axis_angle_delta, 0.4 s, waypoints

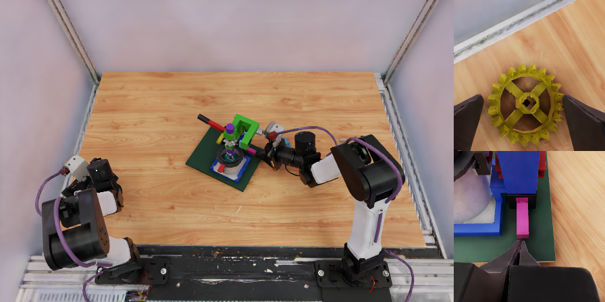R 373 -61 29, 47 82 -34, 87 -49 0, 0. L 245 479 30, 42 75 -51, 87 -49 -2, 87. Camera -172 22 954, 52 2 -86, 1 -100 -2

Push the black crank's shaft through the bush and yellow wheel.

right position: 0.1 -0.1 0.2; rotation: -0.07 -0.74 -0.67 0.5
left position: 0.3 0.2 -0.6; rotation: 0.33 -0.87 0.38 1.3; gripper: 8.8
